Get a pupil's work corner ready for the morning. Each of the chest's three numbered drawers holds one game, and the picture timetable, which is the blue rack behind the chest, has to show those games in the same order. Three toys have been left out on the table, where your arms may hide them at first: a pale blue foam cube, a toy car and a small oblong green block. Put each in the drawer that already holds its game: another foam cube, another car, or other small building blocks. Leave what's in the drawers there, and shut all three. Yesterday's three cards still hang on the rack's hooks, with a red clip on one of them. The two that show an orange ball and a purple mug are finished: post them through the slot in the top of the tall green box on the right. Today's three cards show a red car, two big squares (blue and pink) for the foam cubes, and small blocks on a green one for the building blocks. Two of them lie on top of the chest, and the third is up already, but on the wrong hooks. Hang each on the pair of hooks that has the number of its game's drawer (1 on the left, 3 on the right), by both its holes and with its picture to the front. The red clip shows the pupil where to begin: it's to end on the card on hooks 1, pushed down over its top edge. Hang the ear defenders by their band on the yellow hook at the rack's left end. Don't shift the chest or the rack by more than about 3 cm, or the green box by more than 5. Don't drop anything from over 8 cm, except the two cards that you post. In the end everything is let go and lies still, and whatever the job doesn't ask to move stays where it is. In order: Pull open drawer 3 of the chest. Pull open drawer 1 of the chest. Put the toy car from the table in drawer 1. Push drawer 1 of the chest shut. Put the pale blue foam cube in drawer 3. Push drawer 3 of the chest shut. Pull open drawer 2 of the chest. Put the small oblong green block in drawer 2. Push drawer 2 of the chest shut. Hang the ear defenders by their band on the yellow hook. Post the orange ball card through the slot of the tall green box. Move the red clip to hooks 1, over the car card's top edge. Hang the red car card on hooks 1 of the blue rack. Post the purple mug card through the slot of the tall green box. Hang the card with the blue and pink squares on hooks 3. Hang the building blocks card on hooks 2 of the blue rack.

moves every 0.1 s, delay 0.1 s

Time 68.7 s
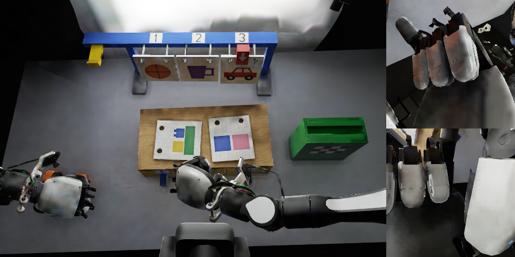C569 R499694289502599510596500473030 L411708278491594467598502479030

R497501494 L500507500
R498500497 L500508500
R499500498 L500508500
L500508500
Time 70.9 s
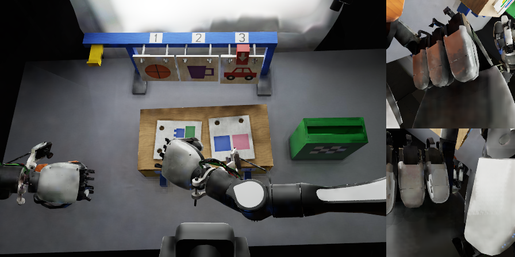C569 R491684297489599499587509451030 L413701286503594466600497501006

R488489536497514505500 L507492525500482492498
R488489535497514505500 L506492524500482492498
R488488535496514506493 L505493523499483491498
R488487535496514506493 L505493522499484491498
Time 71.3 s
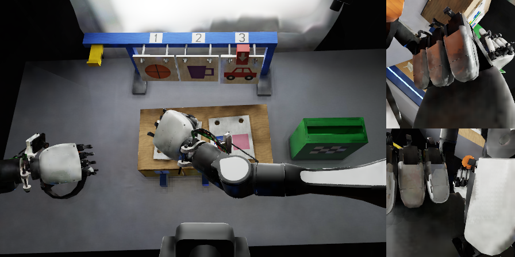C569 R486679311480598495574512433029 L416698297525591468594485530006

R488486535496515506495 L505492522499484490498
R488486534496515506500 L505491522499484489498
R488485533496515506500 L503492521500484489498
R488485533495515506500 L503492520500485489498
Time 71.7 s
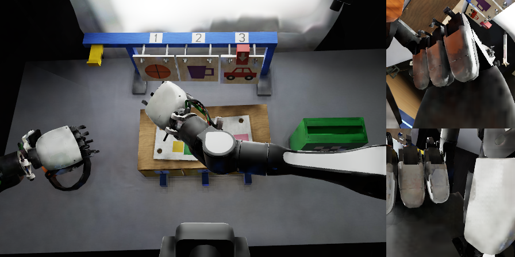C569 R482675321471596493560512421025 L418695304543586473583474549006

R489485534495515506500 L503492518499485488498
R489485534496516506500 L502492518500485487498
R490485534496516506500 L502493518500485487498
R489485533496515505500 L502493516500486487498
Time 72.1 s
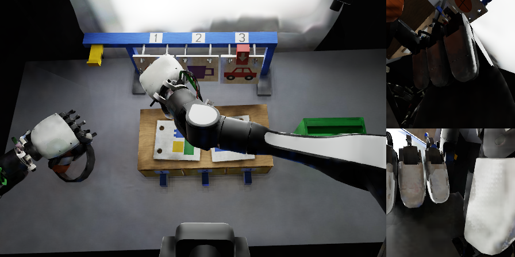C569 R477669332461592493542511410025 L419692312562577484564462567006

R489485534495515505500 L502493515501486486498
R489485534495516505500 L502493515501486486498
R489486534495516506500 L503494513501487485498
R489486534495516506500 L502494513502487485498
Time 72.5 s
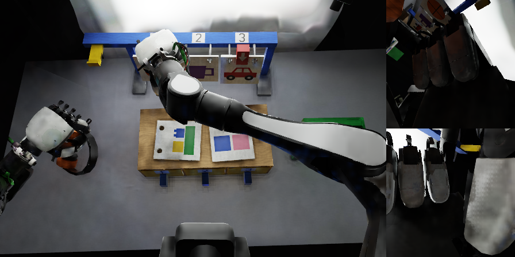C569 R472663346452587495521505402025 L419690319579562500538451579006

R490485534495516506500 L501493514503486485498
R490484533496517506500 L501493514503486485498
R490485530497516506500 L502493514503487485498
R491486527497514507500 L501492514504487485498
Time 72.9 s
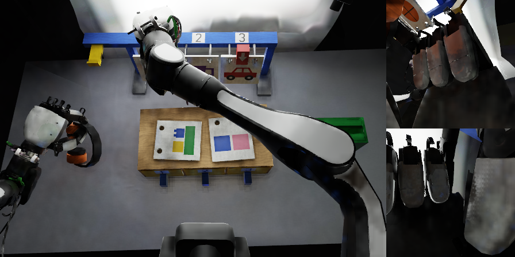C569 R467657357444583500500500400025 L418688325587545519511444582006

R495492516498508504500 L500492514504487485498
R500496508500504501500 L500492514504487485498
R501499503 L500492514504487485498
R503500502 L500491515504487485498
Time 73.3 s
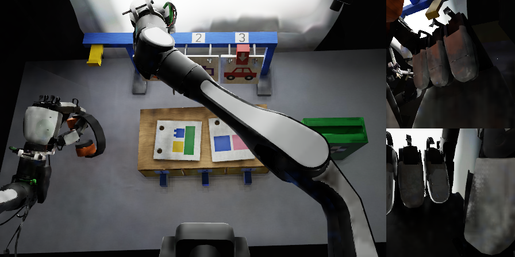C569 R465655361440580503494499400025 L417685331589526538484440579006

R503500502 L499491515505487485498
R502500502 L499491515505487485498
R502500501 L498491514505487485498
L499490514505488484498
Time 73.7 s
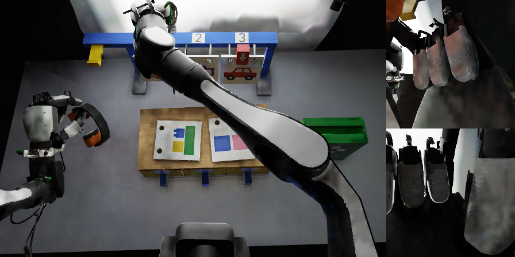C569 R466655361441580503493499400025 L416682337583506556457442570006

L498491514505488484498
L498491514505488484498
L497491514504488484498
L498491514505489484498
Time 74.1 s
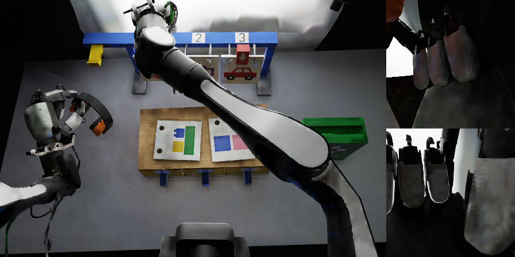C569 R466655361441580503493499400025 L414680343571486569434451557006

L497491514505489483498
L497491514505489483498
L497491514505489484498
L498491514505489484498
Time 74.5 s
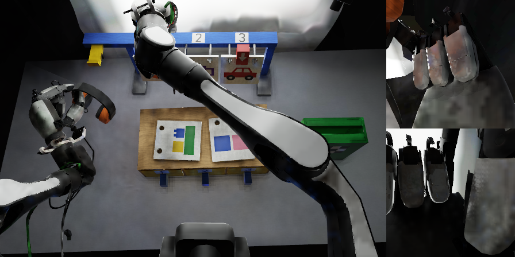C569 R466655361441580503493499400025 L412678348553468579416467543006

L498492514505490483498
L499492514505491484498
L500493510504494490498
L500494508504497494498
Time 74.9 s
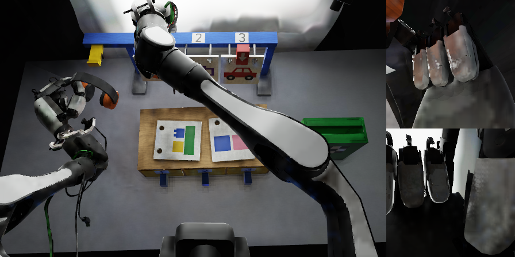C569 R466655361441580503493499400025 L411677353535456583406483531006

L499495508503497496498
L498495509502497496498
L498495509502497496498
L498495508502497496498
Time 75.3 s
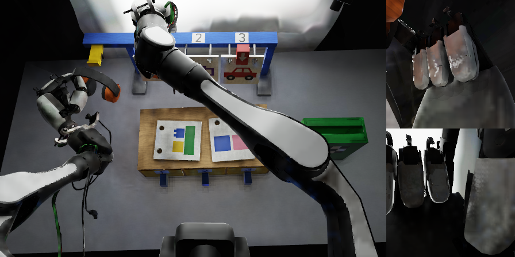C569 R466655361441580503493499400025 L411676355530453583405488528006

L499495508503497496498
L499495505502499497498
L499495503
L498495501
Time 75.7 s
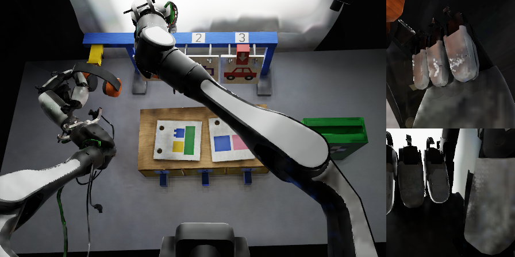C569 R466655361441580503493499400025 L411676358526451583404493526006

L497495500
L498495500
L498495500
L498496500
L499497500
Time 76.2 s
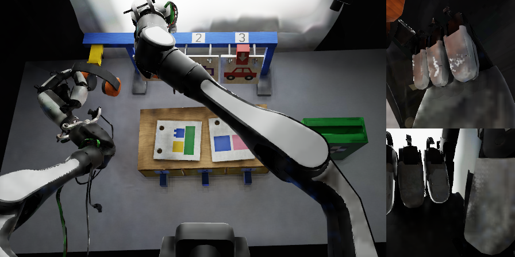C569 R466655361441580503493499400025 L411675358526450583404492525006

hold
L501500510
L501501520
L502501526
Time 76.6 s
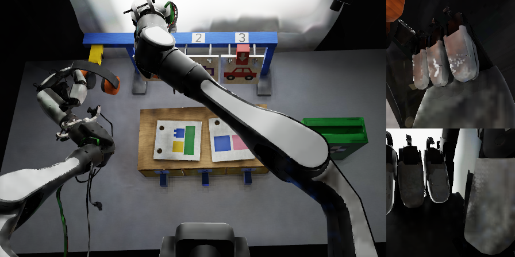C569 R466655361441580503493499400025 L411675360526450583404492525006

L502502525
L501502516
L501503513
L501505514
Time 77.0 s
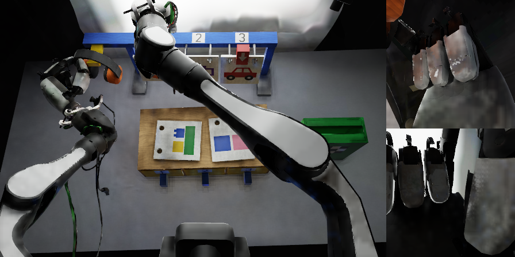C569 R466655361441580503493499400025 L411675368526450583404492526006

L501505513
L501508507
L500510503
L500510501
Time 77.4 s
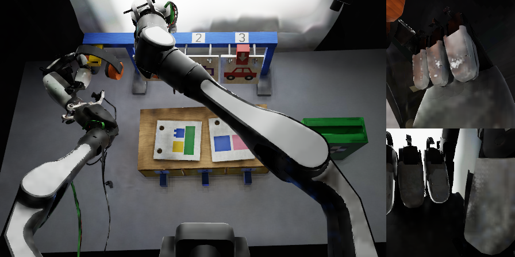C569 R466655361441580503493499400025 L411678372526450582404492525006

L500510500
L500510500
L499510500
L499508500
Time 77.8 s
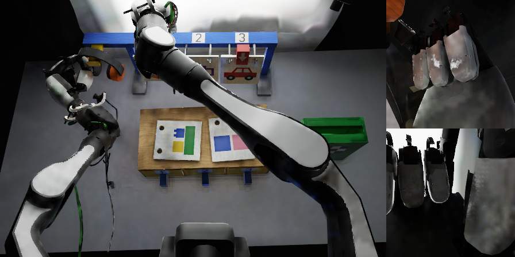C569 R466655361441580503493499400025 L412681372526450582404492526006

L499505500
L499503500
L499502499
L499502499
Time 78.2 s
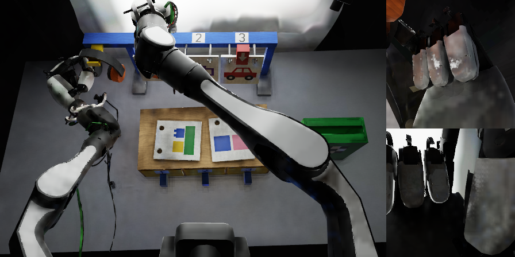C569 R466655361441580503493499400025 L412681372526449582404492526006

L499502499
L499502499
hold
R501506502499500506500 L500501500500500501522
R501513504499500512500 L500501500500500501522
R505521502498499511500 L500501500500499500515
R507525499498499508500 L501501500499500500509
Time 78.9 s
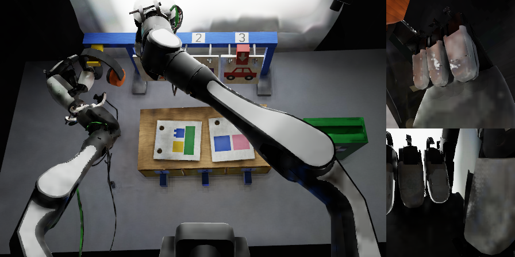C569 R465657362432573503493497400025 L411681372526449582404491525014

R504521499499500504500 L501501500499500500506
R501518499 L501502500500500500505
R498515499 L500500490500500500505
R497514499 L498499479
